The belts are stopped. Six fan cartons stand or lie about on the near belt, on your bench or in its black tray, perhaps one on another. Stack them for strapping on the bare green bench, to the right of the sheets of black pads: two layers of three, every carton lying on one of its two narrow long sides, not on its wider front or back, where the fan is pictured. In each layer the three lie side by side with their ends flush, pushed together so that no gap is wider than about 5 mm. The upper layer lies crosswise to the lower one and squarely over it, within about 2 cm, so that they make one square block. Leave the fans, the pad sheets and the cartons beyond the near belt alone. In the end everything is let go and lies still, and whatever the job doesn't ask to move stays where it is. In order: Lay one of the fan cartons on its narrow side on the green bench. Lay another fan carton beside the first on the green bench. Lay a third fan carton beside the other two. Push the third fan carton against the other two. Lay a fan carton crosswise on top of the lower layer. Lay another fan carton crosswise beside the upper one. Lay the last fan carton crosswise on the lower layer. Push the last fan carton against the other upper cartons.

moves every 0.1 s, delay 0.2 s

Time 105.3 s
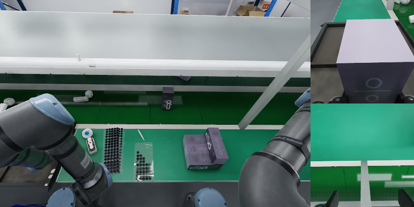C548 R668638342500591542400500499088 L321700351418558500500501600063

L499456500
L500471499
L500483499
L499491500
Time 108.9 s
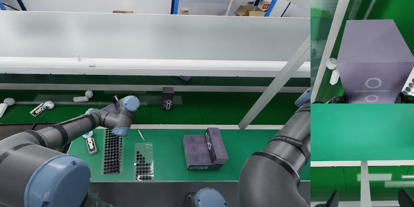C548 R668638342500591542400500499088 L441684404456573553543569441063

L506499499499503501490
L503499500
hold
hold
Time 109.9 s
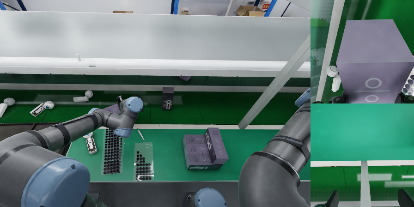C548 R668638342500591542400500499088 L446684403458573554536568436063

L581500497488531513490
L603501492485540517490
L624501483484547521490
L600501484487538517490
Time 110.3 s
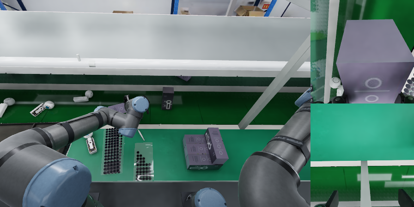C548 R668638342500591542400500499088 L458684404463574556521565427063

L612502475487543519490
L622503464486547522490
L599503468489538518490
L613503455489544521490
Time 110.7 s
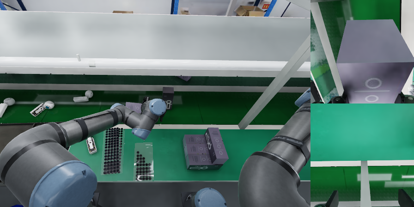C548 R668638342500591542400500499088 L485684400472576558484556419063

L621504442489549523490
L597504450491540519490
L607505437491545521490
L610505425491547523490
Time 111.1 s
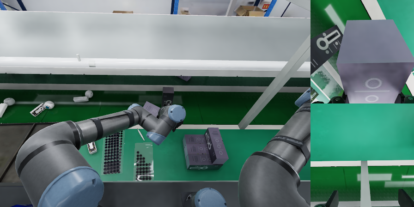C548 R668638342500591542400500499088 L512684391480578560446542427063

L587505438493538518490
L591505427494541520490
L589506420494541520490
L588506414495542521490
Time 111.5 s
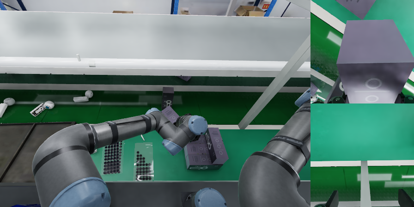C548 R668638342500591542400500499088 L537685376489580559417526450063

L581507414496540520490
L567506423497535517490
L549505440498526513490
L531504460499517508490
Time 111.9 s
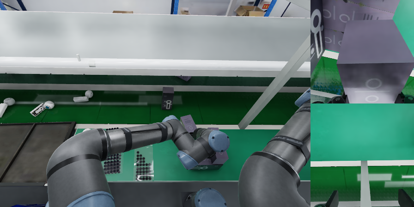C548 R668638342500591542400500499088 L558686357496581558402509480063

L517503477499510505490
L508502488499505503490
L504502495500502502490
L501502498
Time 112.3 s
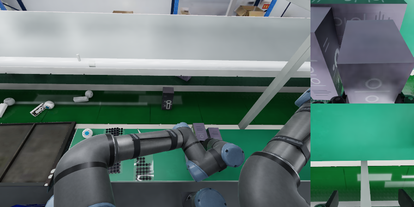C548 R668638342500591542400500499088 L568687346499582558400501497063

hold
hold
hold
hold
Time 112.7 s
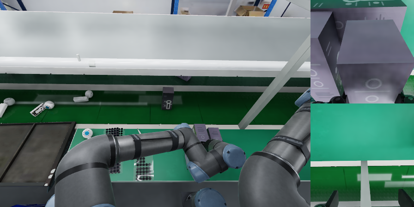C548 R668638342500591542400500499088 L569687345499582557400500499063

L500506502
L501510503
L502515504
L502518504
L502520503
L501521502
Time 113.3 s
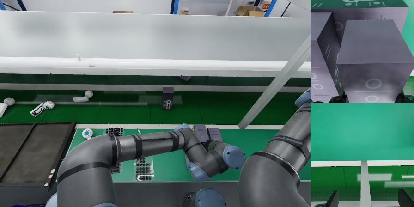C548 R668638342500591542400500499088 L569689345499582558400500499063

L501520502
L501518501
L500514501
L500512501
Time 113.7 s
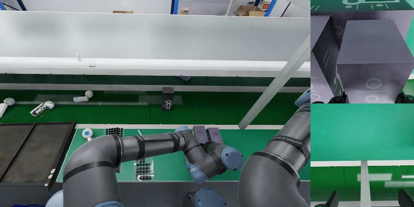C548 R668638342500591542400500499088 L569694345499582558400500499063

L500508501499500500514
L500506501499500500509
L500504501499500500509
L500503501500500500509
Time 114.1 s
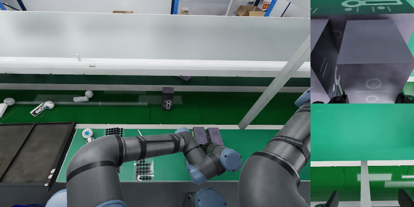C548 R668638342500591542400500499088 L570696346499582558400500499063

L499497498500500500507
L499493494
L499482487
L499471480
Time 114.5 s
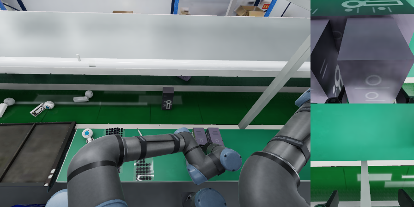C548 R668638342500591542400500499088 L570697346499582557400499499072

L485458476500500499515
L470450474500500499514
L453446475500500499515
L440446476500500500514
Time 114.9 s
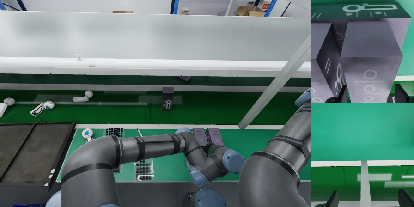C548 R668638342500591542400500499088 L569691342499582557400499499072

L433447478
L428448479
L444460485
L443461486
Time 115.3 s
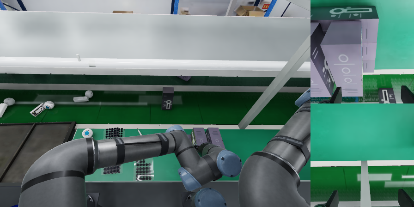C548 R668638342500591542400500499088 L556679336499582557400500499087

L442460485
L436456484
L431452482
L428451481
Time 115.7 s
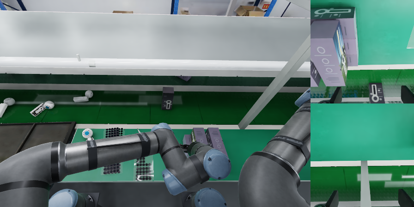C548 R668638342500591542400500499088 L542668332499582558400499499087

L426450481
L443462485
L443462485
L441461485
